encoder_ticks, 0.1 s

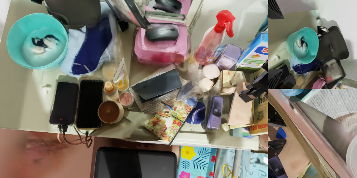R joints 46 -128 -39 -113 76 -66 1, 359 -313 67, -1 -2 -100, -74 67 -1, 31. L joints 26 25 76 -151 8 73 -86, 268 447 227, 76 -30 -58, -38 -93 0, 103. Camera 177 30 731, 24 2 -97, 9 -100 0
2575,588,1606,758,2914,1301,2055,31,2346,2338,2907,335,2145,2877,1070,103

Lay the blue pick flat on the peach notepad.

2575,590,1607,758,2918,1300,2053,38,2346,2338,2907,335,2145,2877,1070,103
